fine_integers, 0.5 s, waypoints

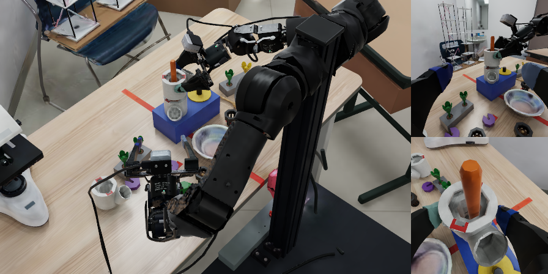R 386 9 181, 47 74 -48, 84 -54 0, 64. L 233 208 230, 70 -67 24, -69 -72 -1, 89. Camera -372 735 1126, 45 -50 -74, -74 -67 0
38577,876,18076,-20592,-11294,-12243,6386,23328,20782,22975,15211,-6201,19489,8894

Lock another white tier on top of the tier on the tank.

38608,915,17132,-20628,-11260,-12305,2299,23330,20779,22988,15187,-6192,19499,8982
